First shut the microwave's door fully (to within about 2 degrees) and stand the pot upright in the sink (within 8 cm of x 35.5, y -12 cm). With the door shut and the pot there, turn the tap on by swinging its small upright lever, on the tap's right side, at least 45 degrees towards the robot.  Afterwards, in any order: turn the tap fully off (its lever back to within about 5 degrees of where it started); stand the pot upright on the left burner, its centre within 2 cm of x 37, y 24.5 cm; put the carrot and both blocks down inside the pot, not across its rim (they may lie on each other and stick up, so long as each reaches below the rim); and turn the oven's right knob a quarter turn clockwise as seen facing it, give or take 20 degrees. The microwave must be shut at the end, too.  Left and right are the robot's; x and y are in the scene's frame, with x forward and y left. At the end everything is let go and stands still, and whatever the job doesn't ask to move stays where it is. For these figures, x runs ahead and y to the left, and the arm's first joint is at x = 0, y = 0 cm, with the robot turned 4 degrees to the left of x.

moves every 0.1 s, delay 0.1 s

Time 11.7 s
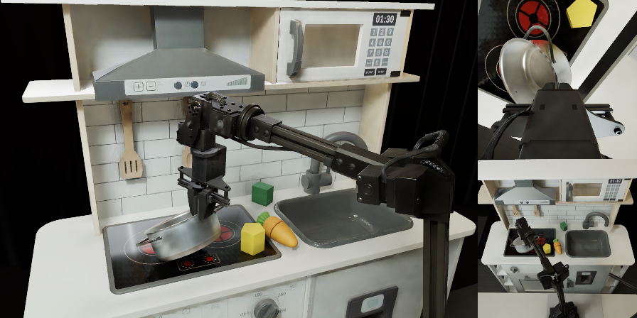C523 R488580378492600501424494565005

R508515495
R508516494
R506515495
R504515497
R502516498
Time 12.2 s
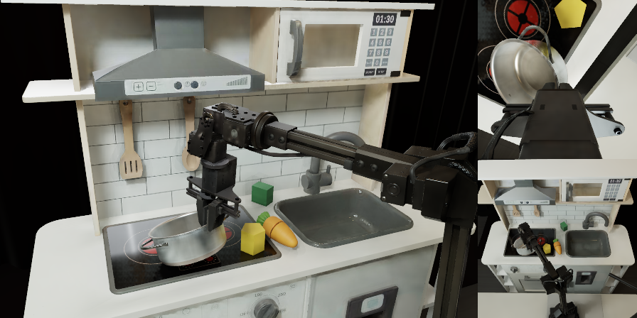C523 R491584376492600501424493565006

R502515499
R501514499
R501513499
R501514499
R501511499
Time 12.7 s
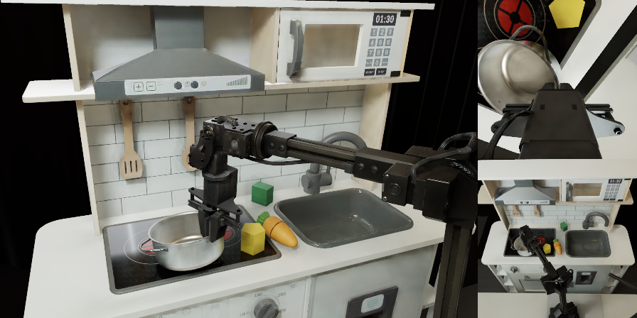C523 R491588375492600501424494565007

R501507499500500499518
R500505499500500499518
R499503501500500500513
hold
R499501501
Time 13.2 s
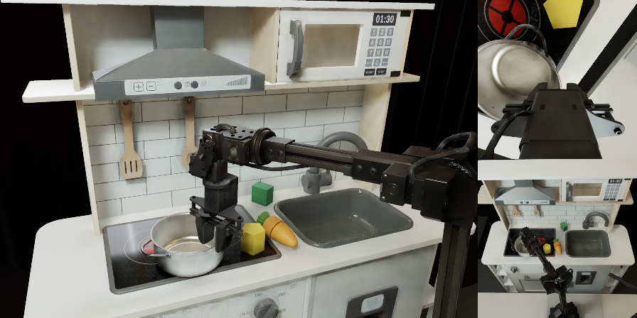C523 R492591375495600499424497565023

hold
hold
hold
hold
hold
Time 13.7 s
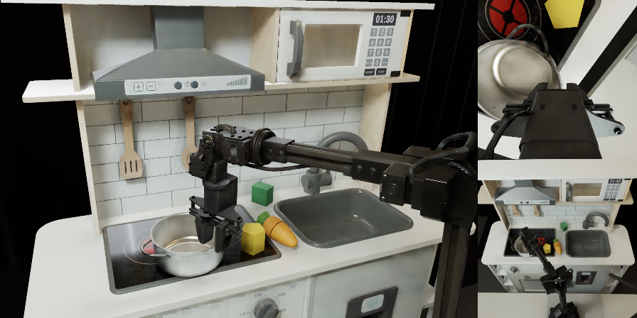C523 R492591375494600499424496565023

hold
R503509499501500499500
R506518497501500498500
R504513497
R502506499
R501502500501500500477
R501501500501500500477
